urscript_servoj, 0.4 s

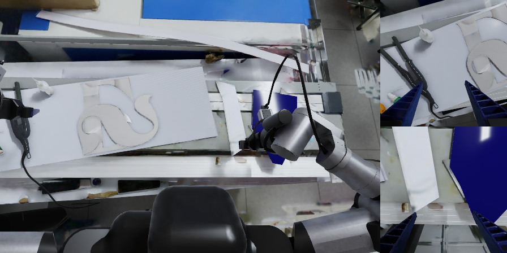R joints -86 -99 61 -128 -106 85 -38, 290 -279 60, 13 2 -99, 3 -100 -2, 100. L joints -82 110 -56 -83 110 87 97, 385 473 176, 37 -7 -93, -18 -98 0, 79. Camera 147 5 860, 26 -5 -96, -1 -100 5
servoj([-1.4990, -1.7230, 1.0612, -2.2276, -1.8554, 1.4757, -0.6714]) # right
rq_move(9) # right
servoj([-1.4354, 1.9143, -0.9825, -1.4537, 1.9257, 1.5225, 1.6854]) # left
rq_move(61) # left

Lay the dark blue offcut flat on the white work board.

servoj([-1.4456, -1.8558, 1.0906, -2.1702, -1.8868, 1.4623, -0.8214]) # right
rq_move(60) # left
